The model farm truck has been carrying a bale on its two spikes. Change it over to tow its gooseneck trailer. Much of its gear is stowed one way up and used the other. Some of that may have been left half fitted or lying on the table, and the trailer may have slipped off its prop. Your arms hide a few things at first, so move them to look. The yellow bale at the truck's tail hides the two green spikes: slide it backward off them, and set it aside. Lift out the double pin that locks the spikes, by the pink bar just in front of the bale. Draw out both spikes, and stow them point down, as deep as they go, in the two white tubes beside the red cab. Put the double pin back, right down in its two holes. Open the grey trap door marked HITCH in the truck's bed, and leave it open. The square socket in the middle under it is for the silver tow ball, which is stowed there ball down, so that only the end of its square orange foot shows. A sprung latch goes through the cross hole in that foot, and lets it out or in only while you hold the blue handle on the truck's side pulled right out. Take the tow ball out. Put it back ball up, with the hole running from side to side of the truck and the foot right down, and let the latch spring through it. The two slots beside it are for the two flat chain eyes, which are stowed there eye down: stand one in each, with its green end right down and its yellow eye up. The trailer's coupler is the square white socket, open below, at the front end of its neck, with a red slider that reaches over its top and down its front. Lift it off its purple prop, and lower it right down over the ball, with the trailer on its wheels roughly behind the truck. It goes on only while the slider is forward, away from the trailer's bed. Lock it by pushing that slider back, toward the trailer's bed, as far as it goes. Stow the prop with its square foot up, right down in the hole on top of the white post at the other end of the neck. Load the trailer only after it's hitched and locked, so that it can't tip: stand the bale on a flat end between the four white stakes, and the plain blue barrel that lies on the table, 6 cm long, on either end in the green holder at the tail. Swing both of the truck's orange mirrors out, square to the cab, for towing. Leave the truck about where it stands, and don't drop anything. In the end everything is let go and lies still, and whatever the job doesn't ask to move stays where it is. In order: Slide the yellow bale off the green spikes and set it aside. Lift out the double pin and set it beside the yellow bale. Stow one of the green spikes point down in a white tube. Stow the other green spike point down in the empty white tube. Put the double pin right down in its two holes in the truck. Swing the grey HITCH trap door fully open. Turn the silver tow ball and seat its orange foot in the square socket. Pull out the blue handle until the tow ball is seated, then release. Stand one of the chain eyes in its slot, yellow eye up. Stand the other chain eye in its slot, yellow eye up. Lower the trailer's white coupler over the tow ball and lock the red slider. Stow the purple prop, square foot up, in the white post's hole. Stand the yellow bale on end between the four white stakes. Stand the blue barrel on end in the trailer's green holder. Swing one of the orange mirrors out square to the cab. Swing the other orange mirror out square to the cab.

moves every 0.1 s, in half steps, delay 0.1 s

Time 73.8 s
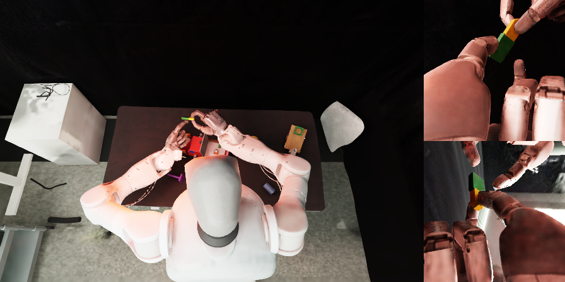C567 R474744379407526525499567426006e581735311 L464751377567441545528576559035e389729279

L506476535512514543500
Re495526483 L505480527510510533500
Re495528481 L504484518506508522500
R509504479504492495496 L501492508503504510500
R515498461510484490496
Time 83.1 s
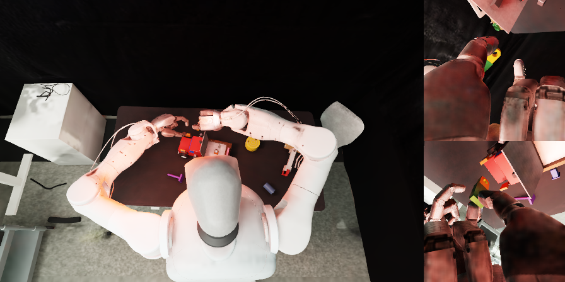C567 R482744370466586538591540491007e584681320 L463757372574567493513496599035e386712284

R450562496496498505495
R471544492
R487522497
R495506496
hold
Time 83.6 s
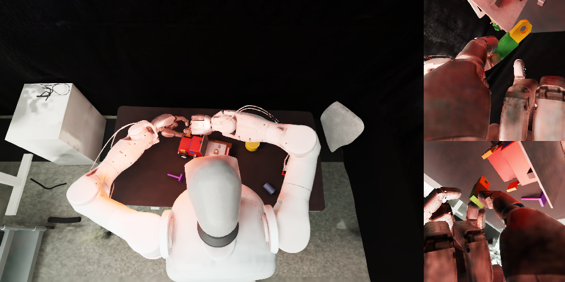C567 R472755370463585537590543492007e575688325 L463757372574567493513496599035e386712284

hold
L513512500501500496492
L527522501499498492492
L528522499498498493500
L524520498
L513510500500500500480
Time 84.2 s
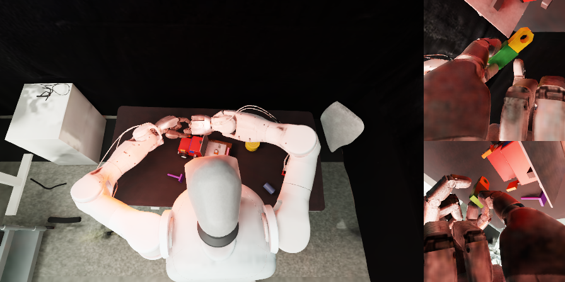C567 R472755369463585537590543492007e575688325 L467761372577564494512496599029e387714286

L503502500500500500480
L499500502500500500491
L499500502500500500491
L499500502500500500491
R500500500497500500520
R500500500497500500520
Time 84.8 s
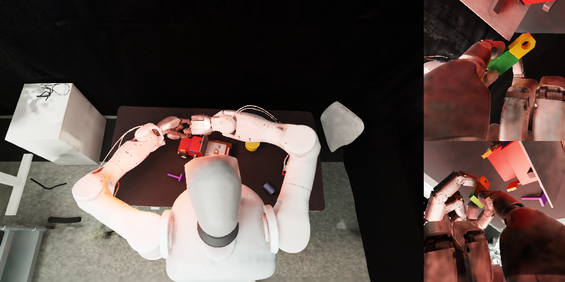C567 R472755369463585536590543491008e575688325 L469762372577564493513496599020e388715286

R500502500500500500513
hold
hold
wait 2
R509480492
R518462484
